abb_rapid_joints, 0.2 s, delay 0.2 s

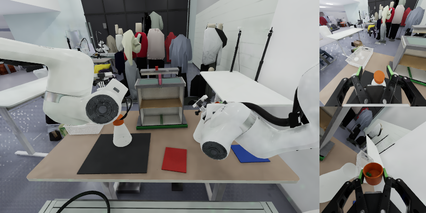R joints 4 -25 28 -158 -110 128 91, 498 -303 209, 93 -36 -10, -12 -55 82, 57. L joints -31 -32 -11 -149 78 124 -110, 458 226 281, 87 37 -34, 39 -92 -1, 78. Camera -102 -43 547, 88 4 -47, 3 -100 -4
T_ROB_R: MoveAbsJ [3.6,-25.0,27.9,-158.0,-110.3,128.4,90.7], vmax, fine, tool0;
T_ROB_R: g_MoveTo 57.1;
T_ROB_L: MoveAbsJ [-30.6,-31.5,-11.4,-149.2,77.6,124.4,-110.0], vmax, fine, tool0;
T_ROB_L: g_MoveTo 77.6;

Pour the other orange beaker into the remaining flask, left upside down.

T_ROB_R: MoveAbsJ [2.3,-19.6,34.6,-155.1,-107.0,118.4,65.6], vmax, fine, tool0;
T_ROB_R: g_MoveTo 17.7;
T_ROB_L: g_MoveTo 78.1;
